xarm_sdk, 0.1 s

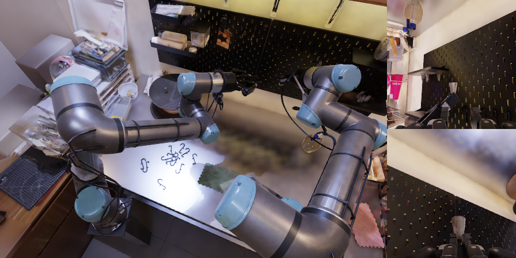R 499 -363 421, 72 20 -67, -27 96 0, 10. L 460 -240 436, 35 -91 -23, 93 36 0, 31. Camera -192 -24 1038, 56 3 -83, 6 -100 0
right.set_servo_cartesian([499.1, -362.8, 421.0, 179.7, 48.1, -164.7])
right.set_gripper_position(94)
left.set_servo_cartesian([459.5, -240.0, 436.1, 179.8, 76.8, 110.7])
left.set_gripper_position(298)

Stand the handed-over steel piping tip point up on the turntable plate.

right.set_servo_cartesian([486.4, -303.8, 423.1, 179.7, 48.1, -159.0])
right.set_gripper_position(1)
left.set_servo_cartesian([459.7, -240.1, 435.7, 179.5, 76.8, 110.4])
left.set_gripper_position(292)
